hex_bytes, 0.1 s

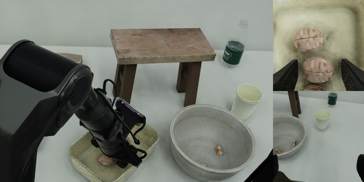R 456 465 395, -20 49 85, 96 -6 26, 100. L 46 698 530, 22 91 35, 79 5 -61, 55. Camera 718, 9 68 73, 99 -13 0

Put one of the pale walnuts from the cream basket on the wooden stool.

8008008008008008000008008008008067F780CB4F
